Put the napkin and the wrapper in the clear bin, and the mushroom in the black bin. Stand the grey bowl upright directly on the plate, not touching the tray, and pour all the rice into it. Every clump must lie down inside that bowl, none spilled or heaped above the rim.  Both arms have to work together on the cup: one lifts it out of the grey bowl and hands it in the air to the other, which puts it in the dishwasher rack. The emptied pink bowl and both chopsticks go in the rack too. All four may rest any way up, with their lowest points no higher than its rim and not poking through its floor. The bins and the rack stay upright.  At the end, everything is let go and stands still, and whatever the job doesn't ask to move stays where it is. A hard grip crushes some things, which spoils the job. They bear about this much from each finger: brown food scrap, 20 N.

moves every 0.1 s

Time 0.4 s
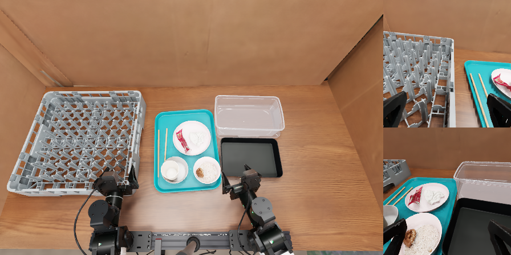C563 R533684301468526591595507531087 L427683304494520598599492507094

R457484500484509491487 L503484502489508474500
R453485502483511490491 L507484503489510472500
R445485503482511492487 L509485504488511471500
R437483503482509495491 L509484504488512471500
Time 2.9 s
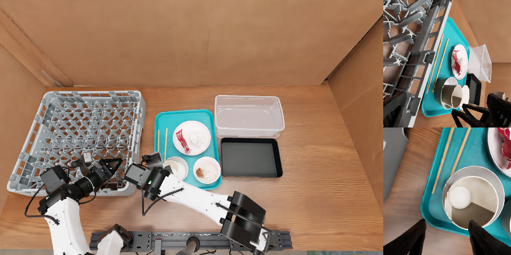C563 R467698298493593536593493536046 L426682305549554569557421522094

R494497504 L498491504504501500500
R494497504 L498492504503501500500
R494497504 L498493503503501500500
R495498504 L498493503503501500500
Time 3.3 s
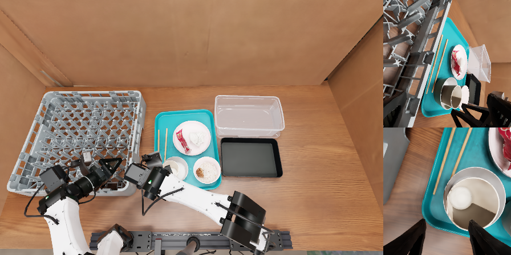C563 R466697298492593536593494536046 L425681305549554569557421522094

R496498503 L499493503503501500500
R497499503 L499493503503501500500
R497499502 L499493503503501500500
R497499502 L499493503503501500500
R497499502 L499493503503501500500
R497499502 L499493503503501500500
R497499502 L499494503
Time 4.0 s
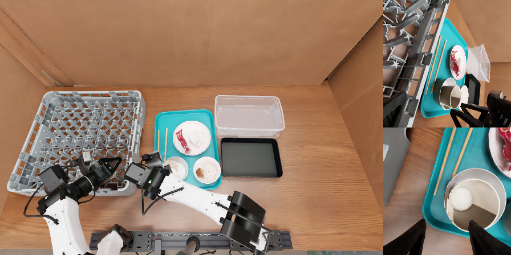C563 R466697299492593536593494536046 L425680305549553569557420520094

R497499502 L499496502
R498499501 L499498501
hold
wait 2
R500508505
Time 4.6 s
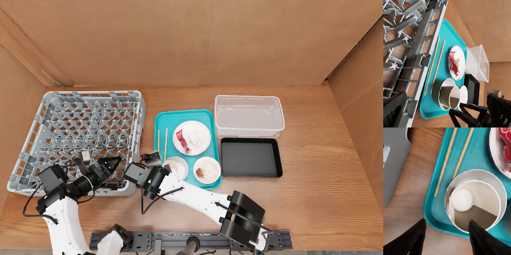C563 R465697299491593536593495536046 L425680306550552570557420519094

R500517510
R503526511
R507534508498499495500
R509538505497498494500
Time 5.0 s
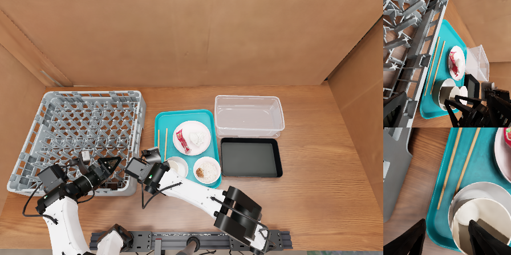C563 R462702305488592538594498534046 L425679306550552570557420519094

R508539504497498494500
R510529500498498495500
R511519496498498495500
R510512494498498495460
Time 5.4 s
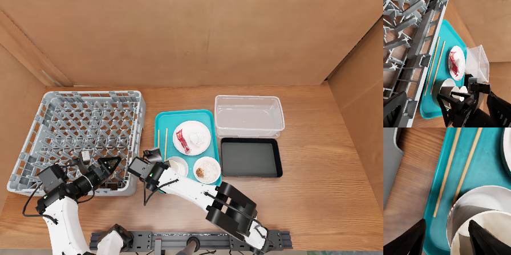C563 R462708306489592537594498534034 L425679306549552570557420519094

R508509495498498496460
R508509495498498496478
R508509495498498496492
R508509495498498496492
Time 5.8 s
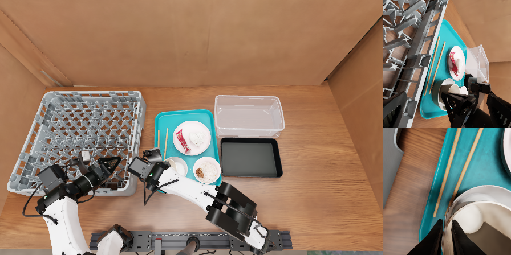C563 R462708306489592538594497534008 L425679306550552570557420519094

R508509495498498496492
R508495494498498496493
R508481494498498496493
R506457495499499499493
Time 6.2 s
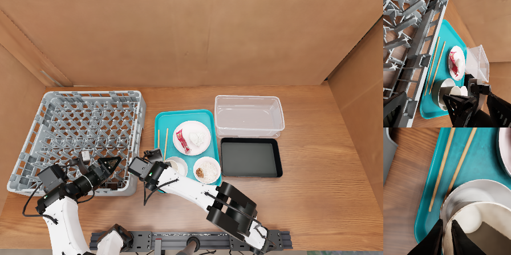C563 R465707305494594535594494535008 L425679306549552570557420519094

R500434499500499505493
R498435502500501517493
R499443503499503527493
R504457501496505532493
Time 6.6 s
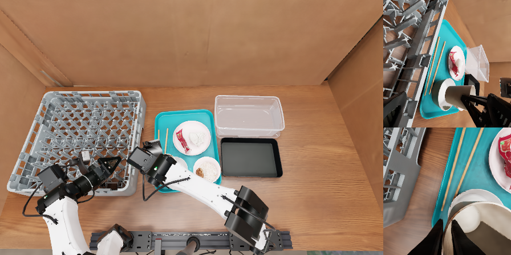C563 R463689308476590536594512532008 L425679306549552570557420519094

R511476494492504529493
R511487490489503528493 L503501500498501496500
R510489488488503529493 L507501501495501493500
R508486487489503531493 L513502502491502488500
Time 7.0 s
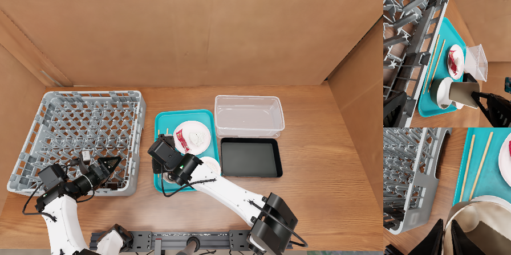C563 R465684311450579535586543525007 L426680306552552568554418521094

R508483486489503531493 L518501502489503484500
R508484485488502531493 L522502503486504479500
R508485486488502531493 L524502503485505477500
R508487486487502531493 L525501504485505477500
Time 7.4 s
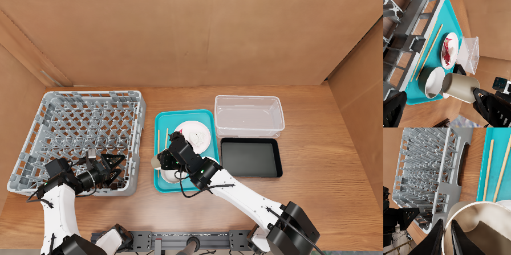C563 R466678312426557536566573519007 L431681306565550557537413533094

R508488485486502531493 L525500504486504477500
R508488485486502530493 L526499503486504477500
R508489485486501530493 L526499503484504476500
R508490486486501530493 L525499503485504476500
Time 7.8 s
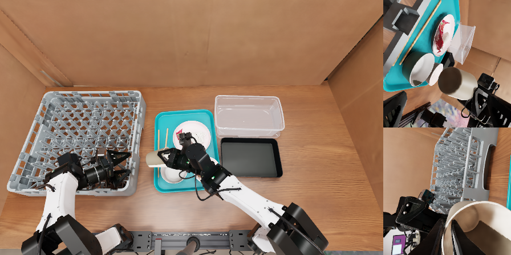C563 R466672313412528537535593513007 L438682307578541546519413545094

R509492487485501529493 L524499503485504477500
R509498488485501523493 L521498502488503480500
R507506491484500517493 L518498502490503484500
R506514492486500508493 L512497501494502489500
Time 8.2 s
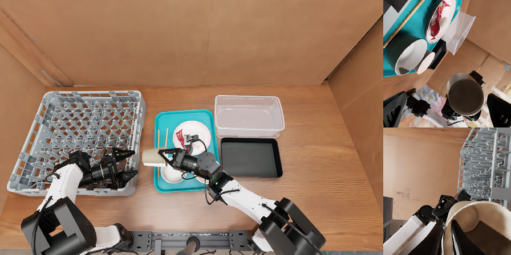C563 R468666312408504538507600506007 L443683308587531539504417556094

R505515493489499503493 L509498501496501494500
R504512493493499500493 L506499500498501497500
R504510494496499500493 L506499499497501497500
R503510494497499499493 L506500499498501498500
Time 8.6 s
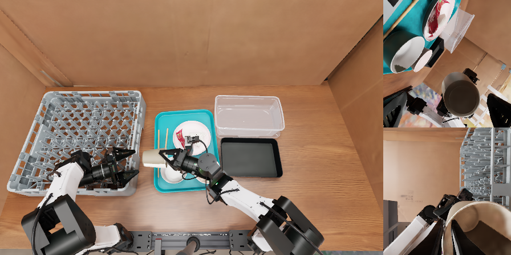C563 R468667312408504538504600501007 L444682308587529539502418557094

R503511494498499499493 L506500499
R504511494498499498493 L506500498498501498500
R504510493498499498493 L506501498498502498500
R504510493498499498493 L506501498
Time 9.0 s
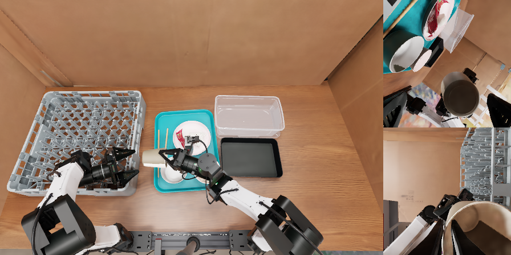C563 R468667312408503538504600501007 L444682309587528539501418557094

R504510493498499498493 L505501499
R504510493498499498493 L506501498
R504510493498499498493 L506501498
R504510493498499498493 L506501498
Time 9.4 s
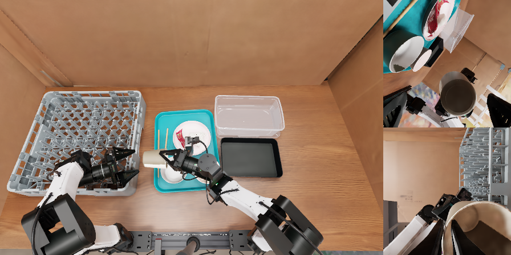C563 R468668311408505538505600500007 L444682309588528539501418557094

R503506494 L506501498
R502501496 L506501498
R501499497 L506501498
R500497498 L506501498
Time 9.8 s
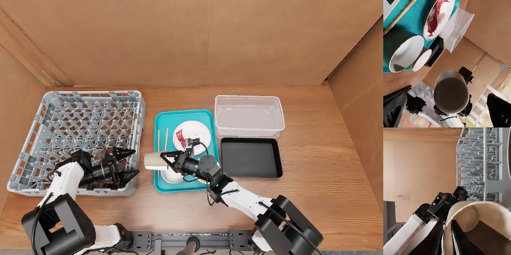C563 R469670310407506537506600499007 L444682309588528539501418557094

R500497499 L504501498
R501497499 L503501499
R500497499 L502501499
R500496499 L502502499
R500497499 L502502499
R501496499 L502501499
R501496499 L502501499
R501497499 L502501499
R500496499 L511497499
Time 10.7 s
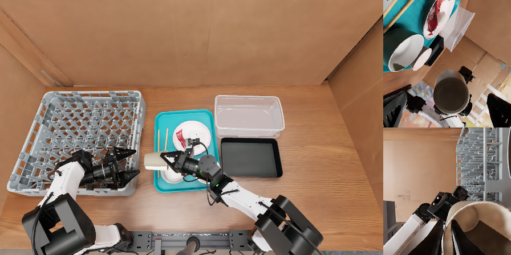C563 R469670310407506537506600499007 L445682309588528538502418557094

R501497499 L521492500
R501496499 L530491496496499499500
R501497499 L534492492491498496500
R500496499 L534498490485497493500
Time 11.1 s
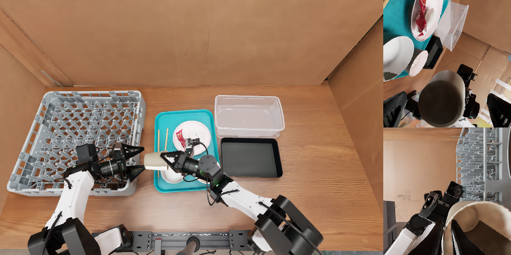C563 R469670310407506537506600499007 L454678311588528539508411544094

R501497499 L532504490482496492500
R501496499 L521508490481495493500
R501497499 L510509491481495495500
R500496499 L502511495486495498460
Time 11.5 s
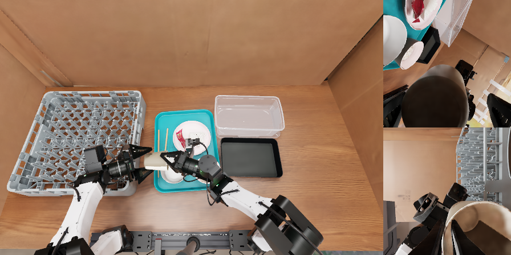C563 R469670311407506537506600499007 L460677309589526537503415553083

R501497499 L500510496491496500460
R500498498 L500508496494497500460
R499500497 L500505497496498500460
R499500497 L500505497496498500460
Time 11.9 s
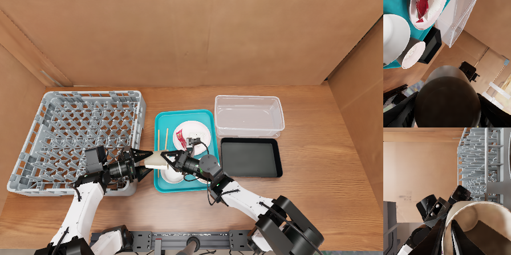C563 R469669311408505538505600499007 L460678309589527537502417555063

R499500497 L500505497496498500460
R499499497500499500530 L500505497496498500490
R499499498500499500530 L500505497496498500490
R514499494500499499520 L489505497496498501490
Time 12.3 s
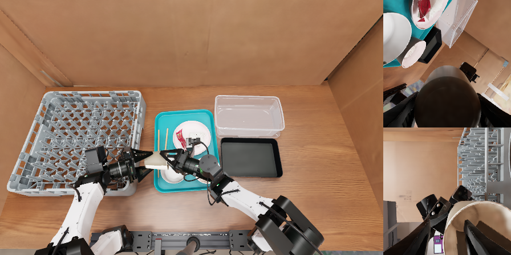C563 R470670310407506537506600499036 L461679308589528536501420560063

R527498489 L477504498
R532500489508492495500 L465499504505499506490
R529502493516485491500 L457492512515501511490
R522509494521479487500 L456492513519503521490
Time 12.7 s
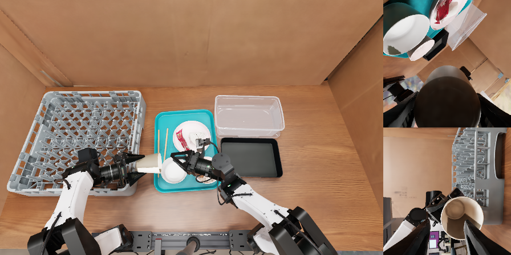C563 R480673309406512533513599501036 L451680306588533535498429571063

R516508490525474486500 L454496514519505531490
R512499491529471487506 L453498512514505537490
R510490495534470490506 L451502509508504539490
R509488497536470492500 L449505507504502540490
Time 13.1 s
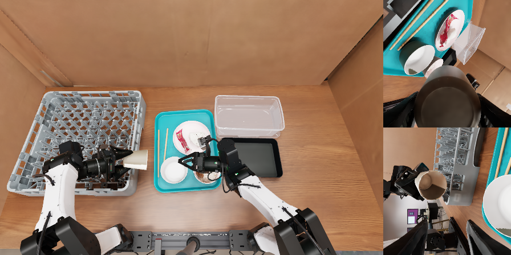C563 R487680306405529511530594517041 L438678309574555538524425562063

R509491499536471493500 L447506505501501540490
R508495502535472494500 L446503504500501540490
R509496506536473495500 L445501503499500540490
R509497509538473495505 L444499502499500541490
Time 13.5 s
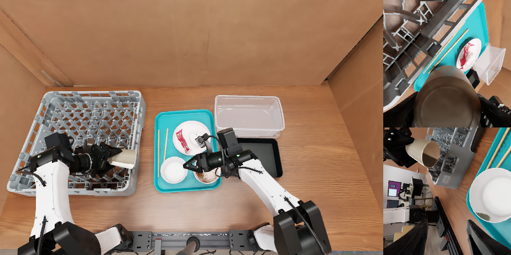C563 R491682303409541491534585540042 L425679312550578537549439563063

R511499511539472495505 L444498501498499541490
R512503512539471493500 L442495501498499542490
R514508514539471491500 L442493503499500542490
R516513515538471490500 L442492503498500542490
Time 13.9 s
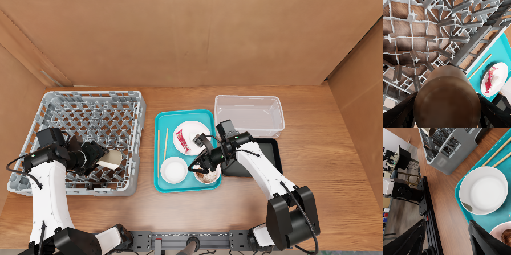C563 R496683303418553479527568568046 L410680312517592536565462565063

R518515515536471488500 L443490502498501542490
R519517514534472486506 L444492502497501542490
R520518513533472485506 L444494501497500542490
R521518511530472484505 L459510496496500532490
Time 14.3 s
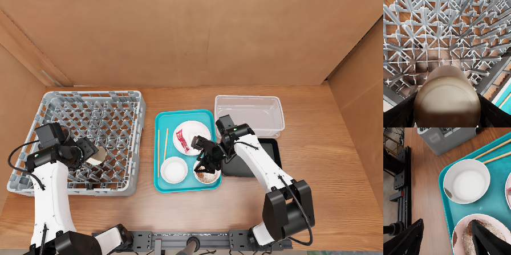C563 R501687304432570478514542590051 L395679317482590539575486565063

R522519510528472483500 L474528490493500521490
R522519510527472482500 L486525488493500512490
R521518509526472482500 L491512491494501508490
R519522508525473481500 L493501495497502506490
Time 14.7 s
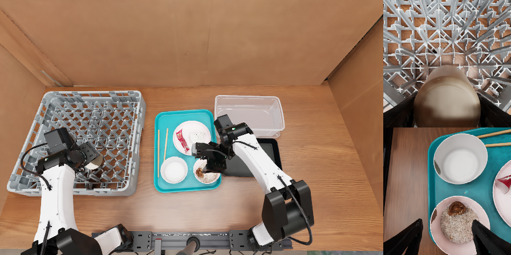C563 R508693306451585481495518598053 L391686314473590535575496567063

R517525507525474482500 L494498497498502505490
R509533503518480486500 L495499498498502505490
R504538498511487490500 L494498498498501505490
R501526498506493494500 L494498498498501505490
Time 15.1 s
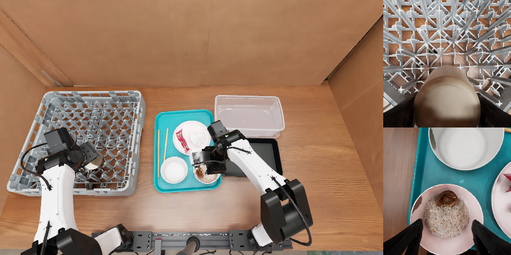C563 R510703306464593489478503598053 L391686314473590535575497566063

R502514497502496495500 L495499498498501505490
R501506500501497497500 L495498498498502505490
R500504501501497498500 L495499498498502504490
R499504500501498498500 L495499498498502504490
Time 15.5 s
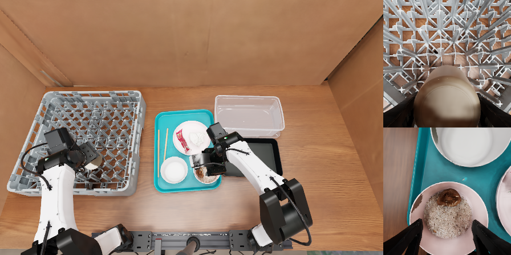C563 R510704306466593489477503597053 L391686314472590535575497566063

R499504501 L495499498499501504490
R499504500 L495498498499501504490
R499504500 L495499498498501504490
R499504500 L495499498498501504490
R499504500 L495499498498501504490
R499504500 L495499498498501504490
R499504500 L495499498498501504490
R500503500 L495499498498501504490
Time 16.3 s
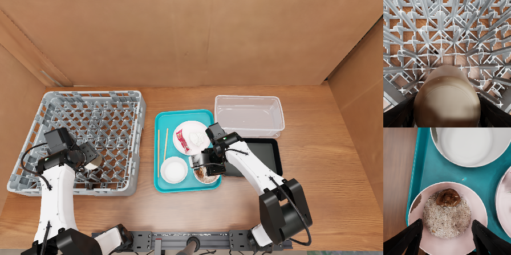C563 R510704306467594490476502597053 L390686314471589535575498566063

R500503500 L496499498499502504490
R500503500 L497499499499501503490
R500503500
R500503500
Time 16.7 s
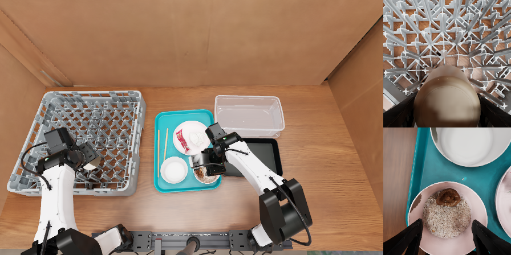C563 R510705306467594490476502597053 L390686314470589534575501566063

R500503499
R500502500
hold
hold
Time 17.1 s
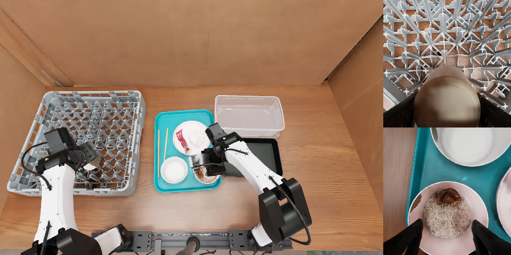C563 R510705306467594490476502597053 L390686314469589534575501566063

R496515499500502500505 L502507496499501500508
R492529499500504500505 L503514492498500499500
R492537494498504499500 L503525493
R494536492496505498500 L501530496
